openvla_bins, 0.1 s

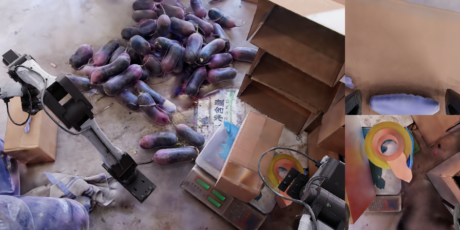R 369 211 843, 24 10 97, 80 54 -26, 97. L -536 -43 1146, -35 50 79, -31 -86 41, 81. Camera 1213, 0 -42 -91

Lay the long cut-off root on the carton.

128 128 128 128 128 128 255 128 127 127 128 128 128 212
